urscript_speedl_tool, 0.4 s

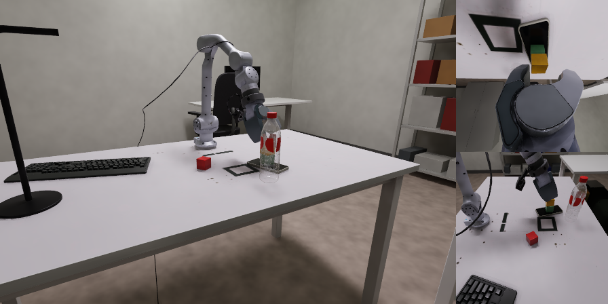R 135 217 930, 25 89 -39, 84 0 54, 72. Camera 334, 0 28 96, 100 0 0

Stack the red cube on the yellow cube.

speedl(in_tool([0.003, 0.000, 0.002, 0.00, 0.01, 0.00]), a=5)
rq_move(74)
